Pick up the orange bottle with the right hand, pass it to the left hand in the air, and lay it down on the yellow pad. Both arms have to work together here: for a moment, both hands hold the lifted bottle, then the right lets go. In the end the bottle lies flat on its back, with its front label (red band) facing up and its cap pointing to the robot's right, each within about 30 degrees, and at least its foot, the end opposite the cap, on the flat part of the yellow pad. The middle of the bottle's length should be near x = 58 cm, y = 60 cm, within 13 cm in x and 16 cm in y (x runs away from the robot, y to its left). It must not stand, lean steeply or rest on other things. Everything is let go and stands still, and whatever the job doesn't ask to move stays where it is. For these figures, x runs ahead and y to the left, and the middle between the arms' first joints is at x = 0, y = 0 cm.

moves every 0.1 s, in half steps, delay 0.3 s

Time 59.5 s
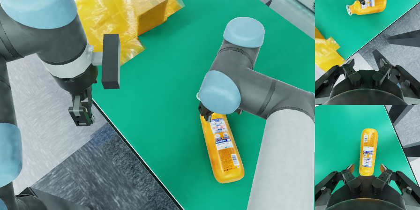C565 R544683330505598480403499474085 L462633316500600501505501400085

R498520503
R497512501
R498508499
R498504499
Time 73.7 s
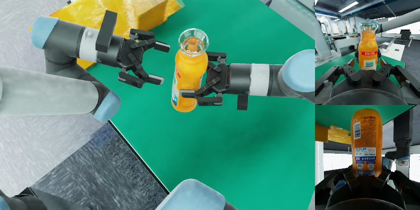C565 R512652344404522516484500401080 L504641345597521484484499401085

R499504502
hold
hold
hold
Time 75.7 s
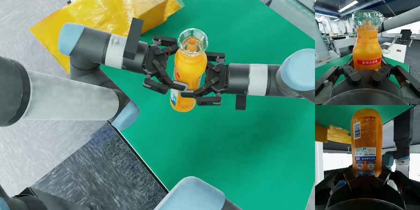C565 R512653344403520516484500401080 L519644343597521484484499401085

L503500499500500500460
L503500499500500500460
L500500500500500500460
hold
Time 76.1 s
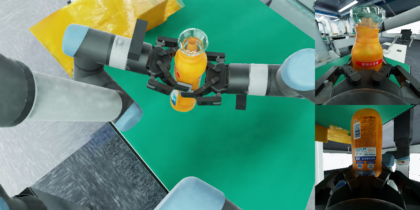C565 R512653344403520516484500401080 L521644342597521484484500401085

L500500500500500500460
L500500500500500500460
L500500500500500500460
hold
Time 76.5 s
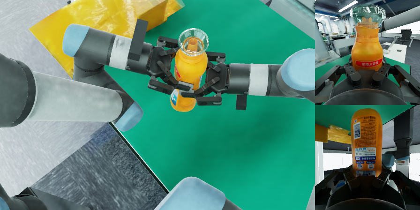C565 R512653344403521516484500401080 L521644342597521484484500401079

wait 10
R497500501500500500514
R497500501500500500505
R497500501500500500505
R497500501500500500505
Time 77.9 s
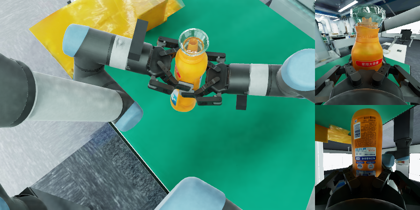C565 R512653344403521516484500401080 L521644342597521484484499401079

R497500501500500500505
hold
hold
hold
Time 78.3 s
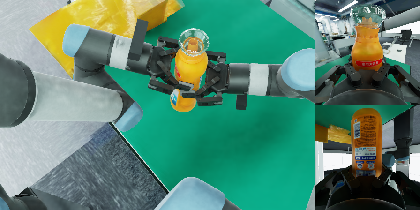C565 R512653344403521516484500401085 L521644342597521484484499401079

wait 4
R513500498 L492498502
R524498496 L484496504501500503490
R553490490 L462496512502500513490
R578486487 L445494518504500524490
R605480482 L424498533507500539490
R622476481 L407502544509500555490
R623476479 L387512562511500570490
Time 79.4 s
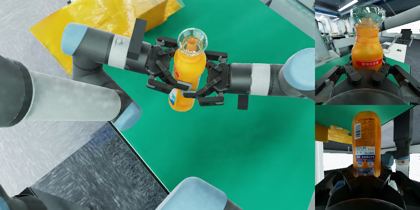C565 R514652344403521516484500401085 L519644343596523484484499401079

R617478480 L370520578514500581490
R599482483 L354532596515502591490
R581486486 L342538612516502597490
R555492491 L334548626518510600490
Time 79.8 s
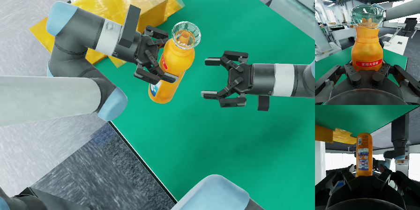C565 R526649342403521516484500401085 L510645349590542486485499401079

R536496494 L328556636519516603490
R521500496 L331562638521528600490
R513502498 L339566636522536593490
R508502498 L349572635524544587490
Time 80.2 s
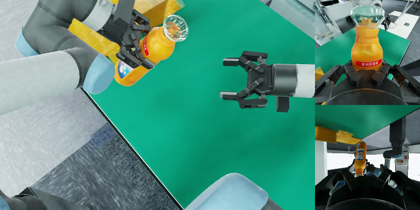C565 R536647340403521516484500401085 L494650361568572489485500401079

R508502498 L358580636526548584490
R505502499 L365588636530550582490
R505502499 L373594635533552581490
L377608636537554574490
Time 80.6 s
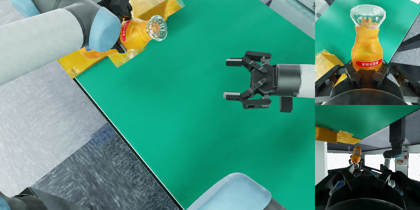C565 R538647340403521516484500401085 L475659378533594491472501404079

L381620636538556568490
L390632630531554549490
L400642622522552532490
L412642601512540519490
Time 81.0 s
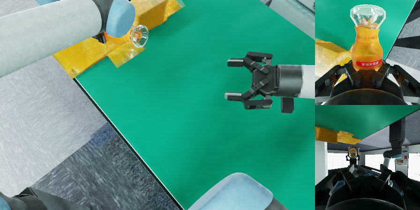C565 R538647340403521516484500401085 L460670394499600501452501412079

L426640583505528510490
L441624562501518505490
L453610546501510503490
L467588531
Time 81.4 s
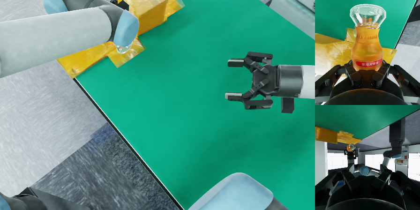C565 R539647340403521516484500401085 L448686409485598514434500424079

L475570522
L483552513
L486538508
L491526504
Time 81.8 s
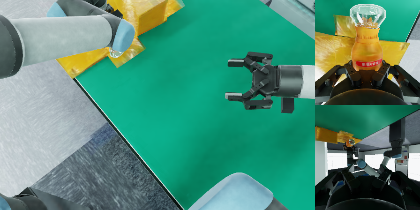C565 R539647340403521516484500401085 L442700415484598515430500428079

L492516502
L495510501
L494508499
L495506497
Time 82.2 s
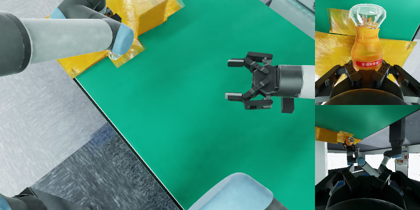C565 R539647340403521516484500401085 L441704417485598515430500429079

L497504498
L497504498
L498504496
L499502497499500502514
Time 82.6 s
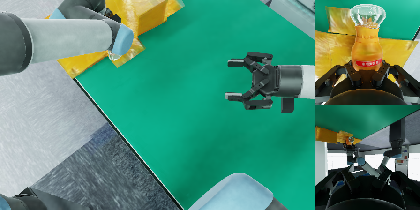C565 R539647340403521516484500401085 L441705417485598515430500429079

L499502497499500502507
L499502497499500502507
L499502497499500502507
L499502497500500500507
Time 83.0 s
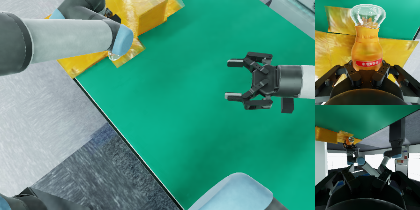C565 R538647340403521516484500401085 L441705417484598516430500429079

hold
hold
hold
hold
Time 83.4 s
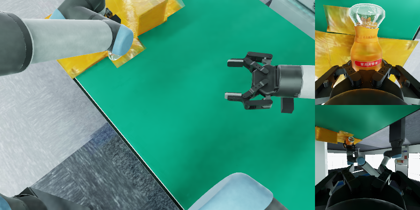C565 R538647340403521516484500401085 L440705417484597515430500429085

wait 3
L505486499
L507474497
L511446493
L513420489
L518390485
L522368483
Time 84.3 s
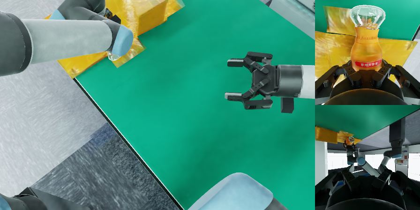C565 R538647340403521516484500401085 L440705416484598515430500429085

L525362482
L524362484
L520384486
L515404491
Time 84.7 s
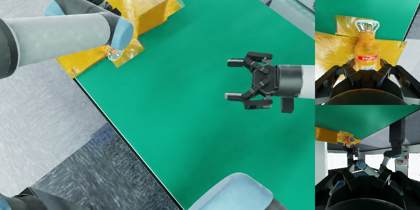C565 R538647340403521516484500401085 L442694414484598515430499429085

L510434495
L508456498
L506472501
L503482502
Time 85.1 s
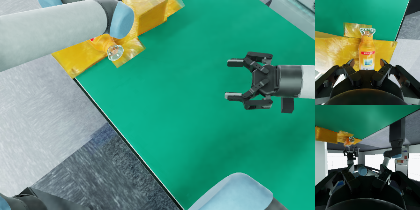C565 R538647340403521516484500401085 L444682412484598515430499429085

L502488504
L502490504
L502492504
L502494504
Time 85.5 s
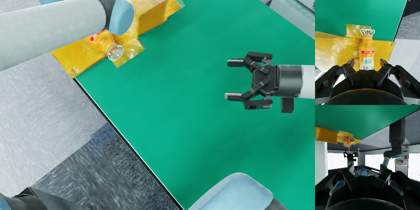C565 R538647340403521516484500401085 L445677412484598515430499429085

L501496503
hold
hold
hold
